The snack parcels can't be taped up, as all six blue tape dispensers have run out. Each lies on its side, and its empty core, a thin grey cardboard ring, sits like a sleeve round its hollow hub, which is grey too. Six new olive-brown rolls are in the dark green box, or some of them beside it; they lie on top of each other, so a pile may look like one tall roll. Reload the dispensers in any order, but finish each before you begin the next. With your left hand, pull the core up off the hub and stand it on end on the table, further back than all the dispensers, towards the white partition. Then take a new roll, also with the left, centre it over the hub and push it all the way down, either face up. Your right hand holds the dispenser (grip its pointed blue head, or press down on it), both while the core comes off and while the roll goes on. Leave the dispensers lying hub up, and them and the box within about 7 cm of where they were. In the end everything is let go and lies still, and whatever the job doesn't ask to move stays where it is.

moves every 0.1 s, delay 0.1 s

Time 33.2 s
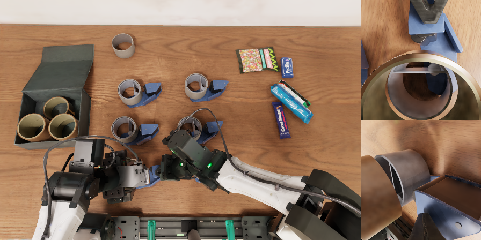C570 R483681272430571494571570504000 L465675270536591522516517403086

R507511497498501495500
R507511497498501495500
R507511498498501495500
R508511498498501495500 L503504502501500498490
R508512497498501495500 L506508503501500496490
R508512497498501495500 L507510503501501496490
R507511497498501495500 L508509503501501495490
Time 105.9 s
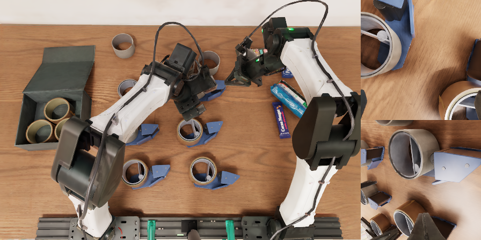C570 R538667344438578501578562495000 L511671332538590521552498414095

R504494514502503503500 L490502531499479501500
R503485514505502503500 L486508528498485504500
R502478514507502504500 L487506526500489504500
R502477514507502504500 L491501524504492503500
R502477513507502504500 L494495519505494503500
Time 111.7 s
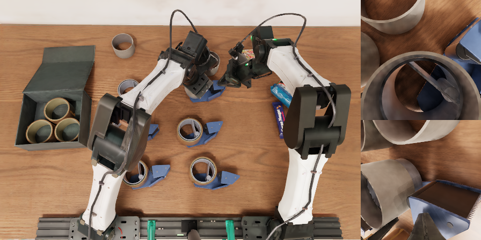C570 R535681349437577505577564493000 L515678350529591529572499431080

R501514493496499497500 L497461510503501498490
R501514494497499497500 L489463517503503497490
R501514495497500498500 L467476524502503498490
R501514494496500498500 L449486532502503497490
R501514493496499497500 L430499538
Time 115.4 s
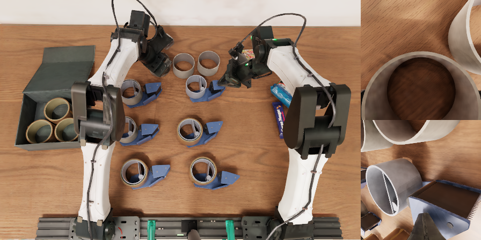C570 R535681349437577505577564493000 L481687373531590531573499432090

R501514494496500497500 L500481504
R501514494496499497500 L500472505502499500500
R501514493496499497500 L501462509504499500500
R501514495497499498500 L502456512505499499500
R501514495497499498500 L491461509505499499500
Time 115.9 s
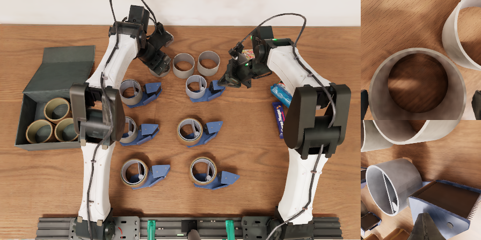C570 R535681349437577505577564493000 L481679373531591529573497432090

R501514494497500497500 L480469504505498500500
R501514494496500497500 L468476495504495501500
R501514493496500497500 L457473490504491501500
R501514494496499497500 L446463484504482502500
R501514493496499497500 L439456480504475504500
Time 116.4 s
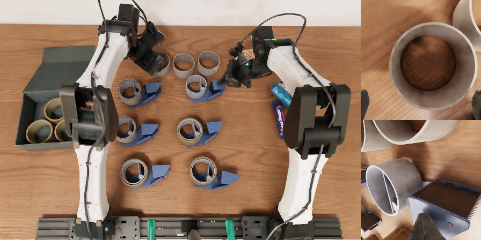C570 R535681349437577505577564493000 L470680368528592528577496437090

R501514494497499497500 L431456472502473504500
R501514495497499497500 L425461467501473504500
R501514494497500497500 L422467463499474504500
R501514494497500497500 L422470460498474505500
R501514493496499497500 L424471459498475505500
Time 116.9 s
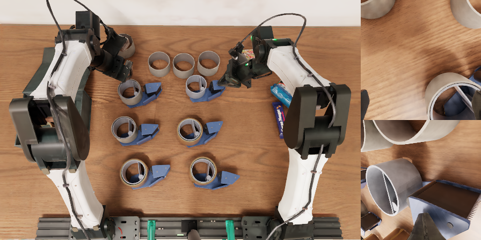C570 R535681349436577505577564493000 L443672353516594529593495464090

R501514493496499497500 L426471458499476506500
R501514494497499497500 L426478459498476505504
R501514495497499497500 L426486458495476505500
R501514494496500497500 L432485465496476503500
R501514494496500497500 L437480472499475503500
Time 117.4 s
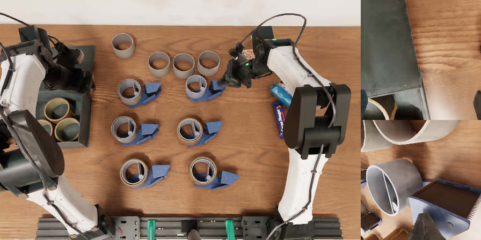C570 R535681349436577505577564493000 L414670336507597523600495494093

R501514494497499497500 L446484477501481504500
R501514494496499497500 L452490479502487505500
R501514493496499497500 L465498484503494506500
R501514494497499497500 L475506488503498507500
R501514495497500497500 L487506491503500506500
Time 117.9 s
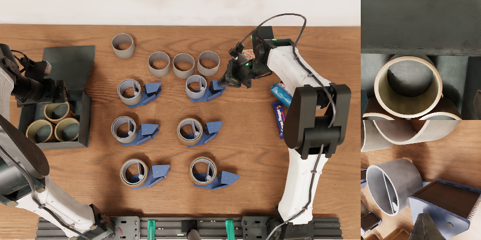C570 R535681349436577505577564493000 L398675328502597523599495511093

R501514494497500497500 L492501493502500506500
R501514493496499497500 L493493495502500505500
R501514493496499497500 L492487497502499505500
R501514494497499497500 L491485499503499505500
R501514495497499497500 L491485499503499505500
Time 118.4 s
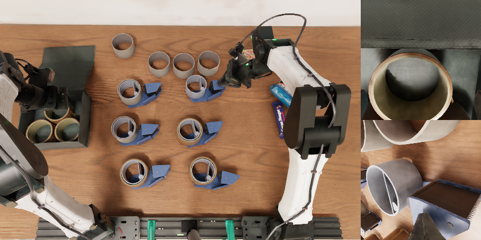C570 R535681349436577505577564493000 L398678327503598522599495509093

R501514494496499497500 L491485499503499505500
R501514494496500497500 L492485499503498505500
R501514495497500497500 L493486499503499505500
R501514494497499497500 L495488499502499504500
R501514493496499497500 L497494499
R501514494496499497500
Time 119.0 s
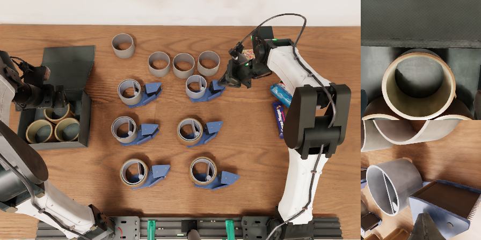C570 R535681349436577505577564493000 L396674327498597525599499510093

R501514494497499497500
R501514495497499497500
R501514494497500497500
R501514494496500497500 L500505500502499500500
R501514493496499497500 L500508500505498500500
R501514493496499497500 L501513498503498499500
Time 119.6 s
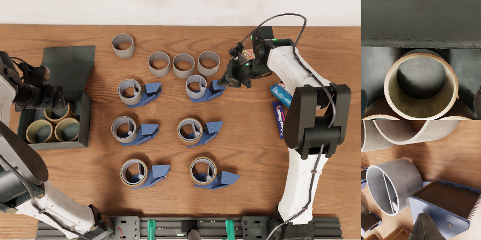C570 R535681349436577505577564493000 L396676327497596527599501511093

R501514494497499497500 L502514497
R501514495497499497500 L503512499
R501514494497500497500 L502510500
R501514494497499497500 L502506501
R501514493496499497500 L502503502
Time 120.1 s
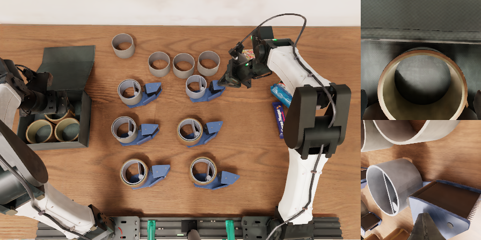C570 R535681349436577505577564493000 L396680325496596528599501511093

R501514493496499497500 L502503501
R501514494497499497500 L502503501
R501514495497499497500 L502503501
R501514494496500497500 L502503502
R501514494496500497500 L502502502
R501514494497499497500 L502503501
R501514494496499497500 L502503501
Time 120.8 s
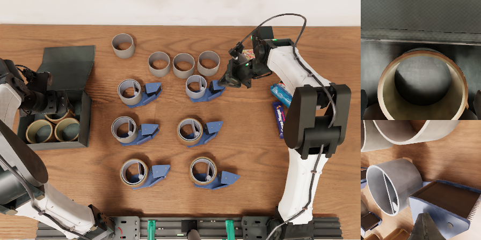C570 R535681349436577505577564493000 L396680325496596528599501512093

R501514493496499497500 L502502501
R501514494497499497500 L502503500
R501514495497499497500 L501503500
R501514494497500497500 L501503500
R501514494497500497500 L500503500
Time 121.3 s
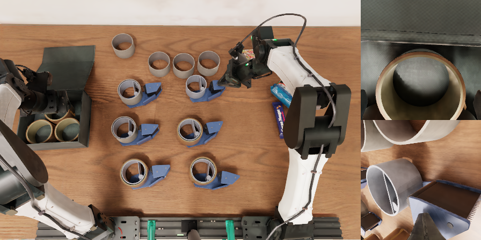C570 R535681349436577505576564493000 L396680326497596528599500512093

R501514493496499497500 L500503500
R501514493496499497500 L500503500
R501514494497499497500 L500502500
R501514495497499497500
R501514494496499497500
R501514494496499497500
R501514495497499497500
R501514495497499497500
R501514495497500497500 L500501502
R501514495497500497500 L499503503501501501500
R501514493496499497500 L499506503
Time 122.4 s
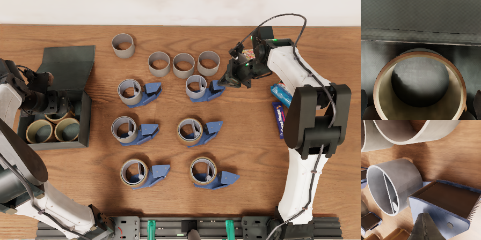C570 R535681349436577505576564493000 L396681326497596529599500512093

R501514493496499497500 L500509502
R501514494497499497500 L502515498
R501514495497499497500 L503518497
R501514494496499497500 L504518496
R501514494496499497500 L504516495497500499500
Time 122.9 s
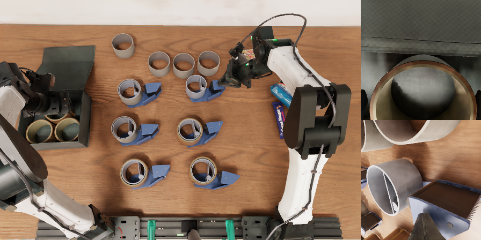C570 R535681349436577505576564493000 L396686327496596529599500512093

R501514495497499497500 L504511496
R501514495497499497500 L503506497
R501514495497499497500 L502503498
R501514494497499497500 L502502498
R501514494497499497500 L502502498
R501514494496499497500 L502502498
R501514494496500497500 L502502498
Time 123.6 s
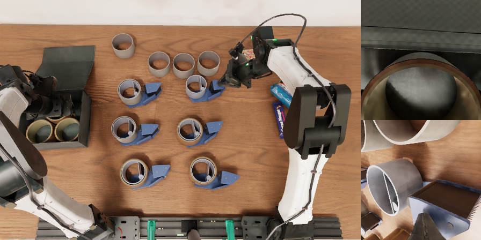C570 R535681349436577505576564493000 L396688326497596528599499512093

R501514495497499497500
R501514494497499497500
R501514494497499497500
R501514494496499497500
R501514493496499497500
R501514495497499497500
R501514495497499497500 L499498501501500501475
R501514495497500497500 L499498501501500501475
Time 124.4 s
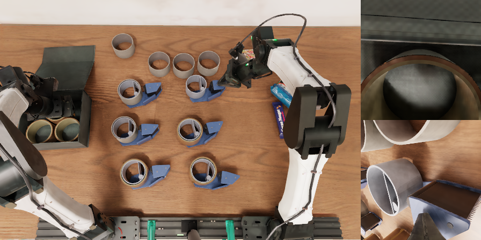C570 R535681349436577505576564493000 L396689326497596528599499513086

R501514494497500497500 L498495502501500501483
R501514493496499497500 L498493502501500501483
R501514493496499497500 L499485502501500501483
R501514494497499497500 L499476501500500500490
R501514495497499497500 L498462502
R501514494496499497500 L495448507503501502490
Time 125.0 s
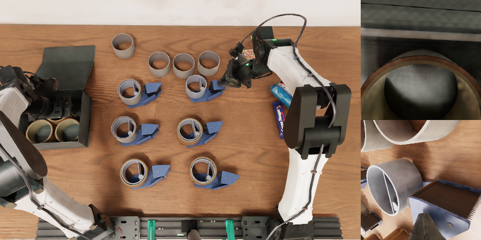C570 R535681349436577505576564493000 L398688323500597523599497513086

R501514494496499497500 L492438511506501504490
R501514495497499497500 L491431513508501505490
R501514495497499497500 L493431515509501505490
R501514495497499497500 L494432516509501505490
R501514494497499497500 L507441517508500505490
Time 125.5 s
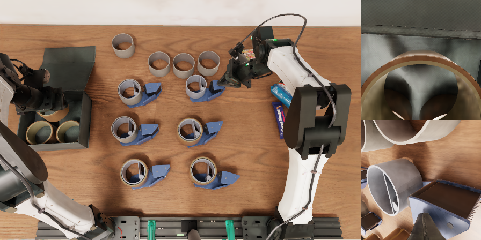C570 R535681349436577505576564493000 L397670325500598522599497513086

R501514494497499497500 L519448519509498506490
R501514494496499497500 L546463519510506503490
R501514493496499497500 L568475518511513499490
R501514495497499497500 L577485514509515499490
R501514495497499497500 L578491511506514500490
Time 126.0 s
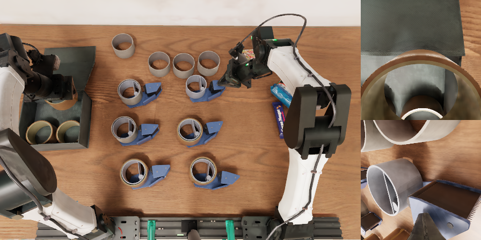C570 R535681349436577505576564493000 L415664331500596528600499502086

R501514495497499497500 L579491512506513500490
R501514494497499497500 L578489512507512500490
R501514494497499497500 L578492512507511499490
R501514494496500497500 L577498511505511499490
R501514494496500497500 L578492516507511499490
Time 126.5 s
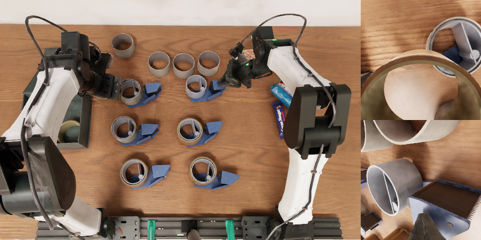C570 R535681349436577505576564493000 L449667336508594532598498480086

R501514493496499497500 L578486521509511499490
R501514493496499497500 L578489522508511499490
R501514494497499497500 L579491523508511499490
R501514495497499497500 L579492522507512499490
R501514494497499497500 L580493521507512499490
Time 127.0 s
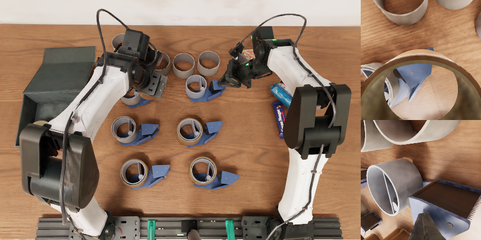C570 R535681349436577505576564493000 L483668342516592535592499461086

R501514494496499497500 L577493521508516500490
R501514494496499497500 L573493520510519500490
R501514495497500497500 L558499512506513500490
R501514495497499497500 L546505504501508500490
R501514493496499497500 L529499506502503499490
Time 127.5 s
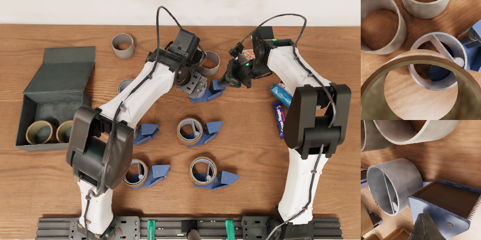C570 R535681349436577505576564493000 L510673345523591534583500444086

R501514494496499497500 L518491511505501498490
R501514495497499497500 L510484513506500497490
R501514495497499497500 L508482513506500497490
R501514495497499497500 L507485510505500498490
R501514494497499497500 L507486509504500498490
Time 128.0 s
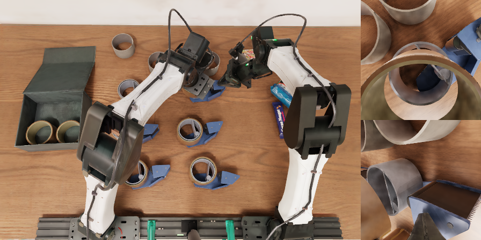C570 R535681349436577505576564493000 L513674346523591535583500444086

R501514494497499497500 L506486509504500498490
R501514494496499497500 L505489506503500499490
R501514494496499497500 L503495502
R501514495497499497500 L502498501
R501514495497499497500
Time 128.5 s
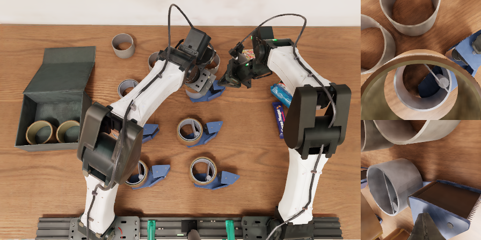C570 R535681349436577505576564493000 L514670349525589538583501444086

R501514495497499497500
R501514494497499497500
R501514494497499497500
R501514494496499497500
R501514493496499497500
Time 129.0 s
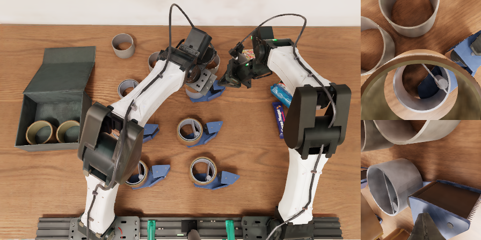C570 R535681349436577505576564493000 L514671348524589538583501444086

R501514495497499497500
R501514495497499497500 L499510496498500501490
R501514495497499497500 L498520493496500503490
R501514494497499497500 L499521495497500502490
R501514494497499497500 L500519498499500501490
R501514494496500497500 L499513499
R501514494496500497500 L496512496
R501514493496499497500 L496512494
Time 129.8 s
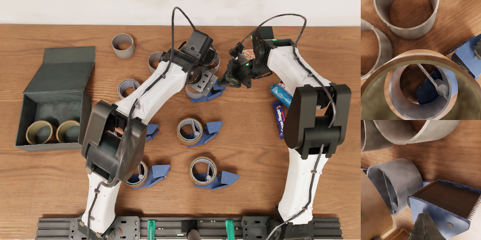C570 R535681349436577505576564493000 L515673349524589538583502444086

R501514493496499497500 L496512494497500502490
R501514494497499497500 L496512494497500502490
R501514495497499497500 L496512494
R501514494497499497500 L496510494
R501514494497499497500 L497506496
R501514494496499496500 L499502499
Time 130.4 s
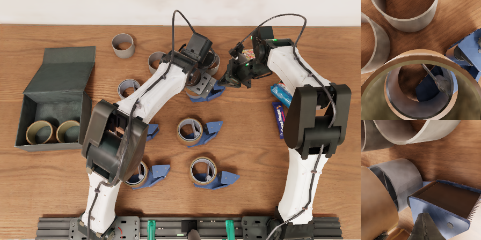C570 R535681349436577505576564493000 L514676348523590536583502444086

R501514493496500497500
R501514495497499497500
R501514494497499497500
R501514494497499497500
R501514494496499497500 L500507502501500500490
R501514494496500496500 L500514503
R501514494497499497500 L500518503501500499490
R501514494497499497500 L500517503
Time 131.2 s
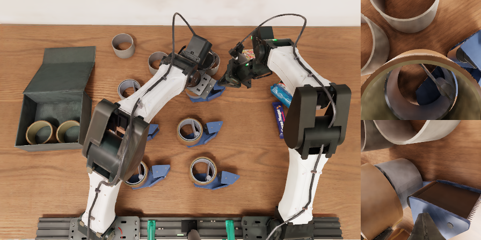C570 R535681349436577505576564493000 L515680349523589538583502444086

R501514494496499497500 L501509503498500501490
R501514494496499496500 L501503504495500503490
R501514495497499496500 L501505504491500505490
R501514495497499496500 L501509504490500505490
R501514495497499496500 L501514504490500505490
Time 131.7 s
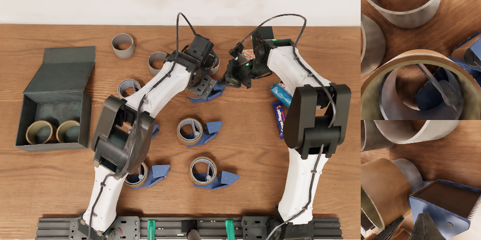C570 R534681349435576504576565493000 L515684349517594528583501444086

R502514495497500496500 L502515505490500505490
R502514496497500496500 L501517505494500503490
R503514495497500496500 L500519504
R503513496498500496500 L502506504
R502513496498500496500 L502500502500500499490
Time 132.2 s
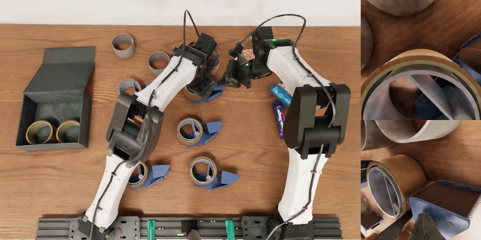C570 R534681349435576504576565493000 L515688349514597521583501444086

R503513495497500496500 L502500502
R503513495497500496500 L502501502
R502513495497500496500 L502501502
R502513495497500496500 L502501502
R503513495497500496500 L502501502
R503513495497500496500 L502501502
R503513496497500496500 L502501502
R503513496498500496500 L502500502
R502513496498500496500 L501500502
R502513495497500496500 L501500502
R503514495497500496500 L501500502
R503513495497500496500 L501500502
R503513495497500496500 L501501502
R500497501501499499500 L501500502500500500514
R498480507505499501500 L501499503500500500510
R497473508506498502500 L502498503501500499508
R497465510508498503500 L502491502
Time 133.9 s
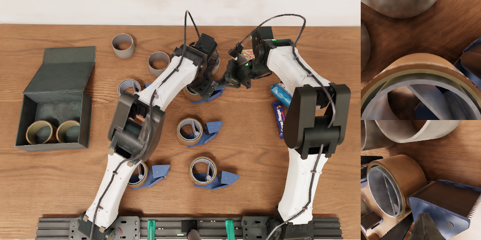C570 R534681348437577503577563492000 L515691350513597520583500444095

R509455510510498504500 L501477501501500499500
R521444511511498504500 L501467500500500500500
R524436514514498505500 L502458501
R528432521517500505500 L503455503
R509436519516500505500 L498456506504502497500
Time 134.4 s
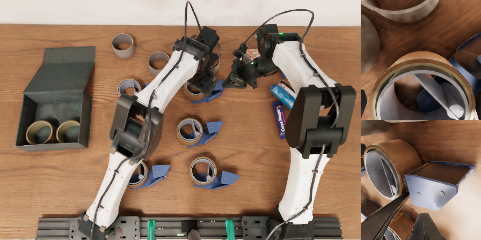C570 R541676346438578498578562490000 L516680351513597520583500444095

R489440517515500506500 L493457507505502495500
R468446515515498507500 L479470500503505496500
R453448513514498507500 L469474496503507496500
R436451513513497509500 L454472492504517495500
R427453510510497510500 L449468489506527493500
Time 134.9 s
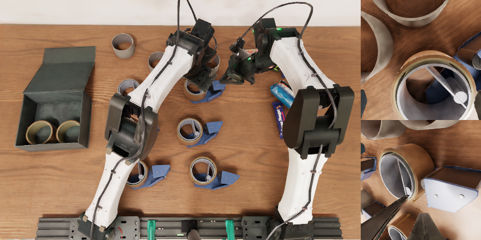C570 R530673347438578498578562496000 L509679352517596520580499440095

R422452509508497511500 L437465485507534492500
R420453509507497511500 L428466480508537492500
R423460506505497511500 L423469476507538491500
R426464504504497511500 L424470474507539490500
R438473502502499510500 L429472478509541489500
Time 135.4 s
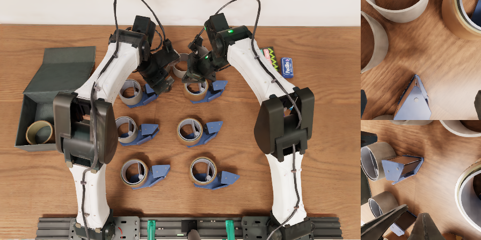C570 R497671345436576494576565504000 L477675347531594512555493417095

R449481500500500510500 L434473486512541488500
R465481503500501509500 L448481486511537489500
R476477509503501510500 L460494486509533490500
R486467513505502510500 L471503485504523493500
R490460513507501510500 L477502489503514494500
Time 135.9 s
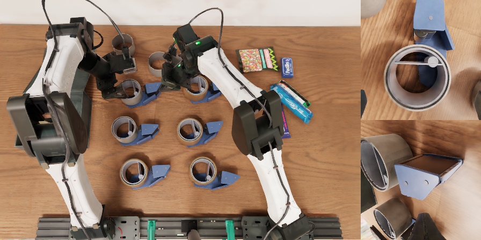C570 R484678341436576488576565501000 L452674341543590500521490403095

R492458512507500510500 L485493501507507496500
R493458512507500510500 L492488509510504497500
R492458512507500510500 L500487507508503497500
R493459511507500510500 L502487503506503497500
R493464508506499509500 L502487499504502497500
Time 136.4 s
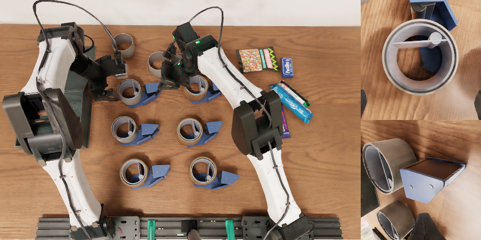C570 R482676343434574491574567502000 L447676342543590503517495401095

R496471504504500507500 L502487499503502497500
R498474504504500505500 L502487498503502497500
R501479503503500504500 L502487498503502497500
R502483503502500502500 L502488499503501497500
R502489502 L500489499502500498500
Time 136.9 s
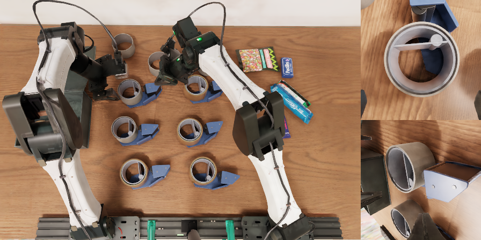C570 R481669344429570492570571504000 L448675342545589504515497401095

R502496501 L500490499
L499490499
R501503499 L500491499
R501502500 L500493500
R500502500 L500497499
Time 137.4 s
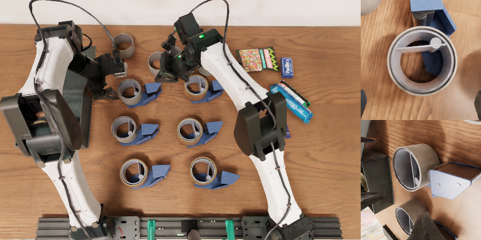C570 R481668344429570492570571504000 L448672342546589506515499401095

hold
R500503500 L499502499
R500503500 L499502499
R500503500 L500502499
R500503500
R500503500
R500503500
R500503500
R500503500
R495522498499501497500 L500516495498500500500
R490542496498502495500 L499531490497500500500
R486552493495502495500 L500537490497500500500
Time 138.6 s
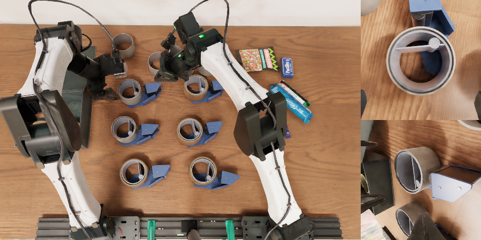C570 R480670347429570497570571507000 L448678341546589504515497401095

R483556488493501495500 L499535492
R486550489493500496500 L499530496
R493548490492501496500 L499529495497500500500
R499541492492501496500 L512518497497499500500
R501535492492502496500 L525509500497498500500
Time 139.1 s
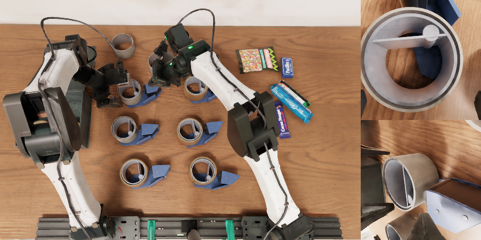C570 R475677345429571496570571508000 L448684340546589506515498401095

R502531492492502496500 L527508504498499500500
R502529492493501496500 L529507509500501500500
R502529492493501496500 L518506507
R501529492493501496500 L509506504
R501529492493501496500 L505506503
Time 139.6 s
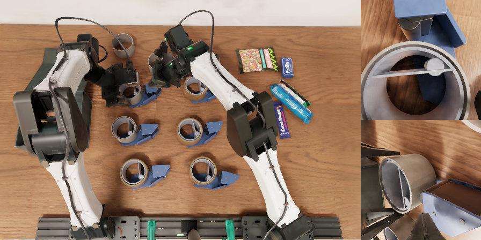C570 R475679345430571495571570507000 L455685341546589505515498401095

R501525493494501497500 L505506503
R502517495496501498500 L505506503
R502517495496501497500 L505506503
R503517495496501497500 L505506502
R503516496497500497500 L504506502
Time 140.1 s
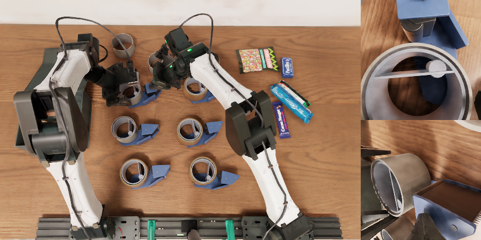C570 R475681345430571494571571504000 L456685342546589506515499401095

R503516496497500497500 L502506501
R502515496497500498500 L500505501
R502515496497500498500 L500503501
R502515496497500498500
R502515495497500497500
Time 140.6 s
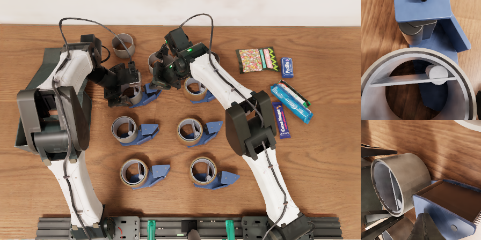C570 R475681345430571494571571504000 L456686342546589505515498401095

R502515495497500497500
R503515496497500497500
R503515496497500497500
R502515496497500498500
R502515496498500498500
R502515496497500497500 L500499501500500500468
R503515495497500497500 L500498501500500500468
R502515496498500497500 L501495502501500500483
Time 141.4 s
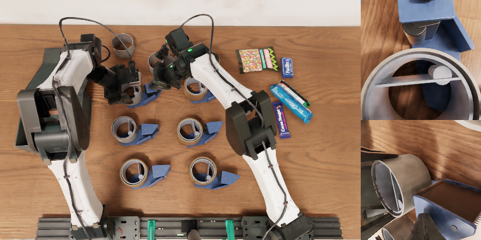C570 R475681345429570494570571504000 L456686343546589506515499401080

R502515496498500497500 L501492503501500500483
R503515496498500496500 L502484501500500500484
R503515496498500496500 L503476501
R503515496498500496500 L503469502
R502515496498500496500 L503463503
